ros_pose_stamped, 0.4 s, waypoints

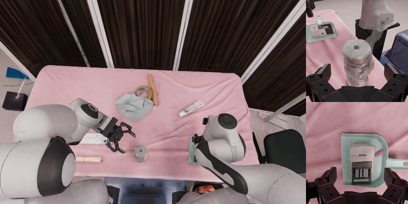R 295 -289 123, 0 0 -100, -14 -99 0, 76. L 258 93 154, -38 -78 -50, -90 44 -1, 85. Camera 25 -26 1077, 46 2 -89, 7 -100 2
right_pose: {position: {x: 0.2945, y: -0.2888, z: 0.1230}, orientation: {x: -0.998, y: 0.069, z: 0.001, w: 0.001}}
right_gripper: {position: 0.0764}
left_pose: {position: {x: 0.2580, y: 0.0934, z: 0.1535}, orientation: {x: 0.456, y: -0.737, z: 0.268, w: 0.421}}
left_gripper: {position: 0.0849}

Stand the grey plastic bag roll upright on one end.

right_pose: {position: {x: 0.2946, y: -0.2885, z: 0.1230}, orientation: {x: -0.998, y: 0.069, z: 0.001, w: 0.001}}
right_gripper: {position: 0.0763}
left_pose: {position: {x: 0.2604, y: 0.0971, z: 0.1541}, orientation: {x: 0.454, y: -0.736, z: 0.263, w: 0.427}}
left_gripper: {position: 0.0850}
